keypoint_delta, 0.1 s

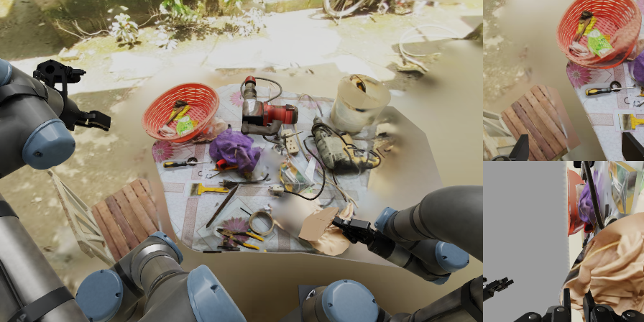R 323 854 352, -86 2 50, 1 100 -1, 15. L -386 556 486, 2 89 45, 100 -1 -2, 87. Camera 973, 1 82 57, 100 -1 0

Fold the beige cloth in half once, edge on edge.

R518524488504465501499507504
